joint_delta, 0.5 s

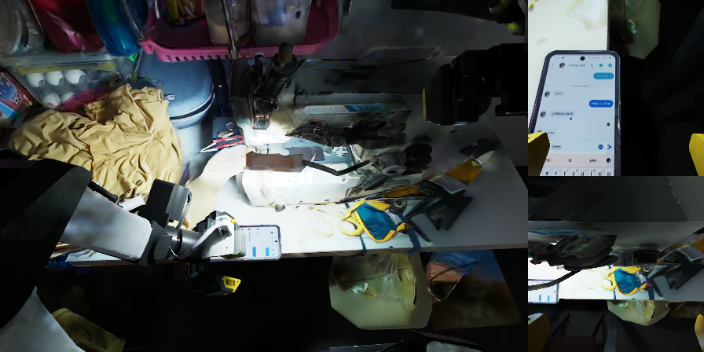R joints -12 77 98 -83 -6 -11, 277 -271 396, 48 0 -88, 1 -100 0, 94. L joints -19 109 28 10 47 64, 212 33 43, -2 -76 -65, -100 2 2, 93. Camera 49 -2 649, 49 -5 -87, -6 -100 3

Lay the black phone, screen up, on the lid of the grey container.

L499516513519501488501
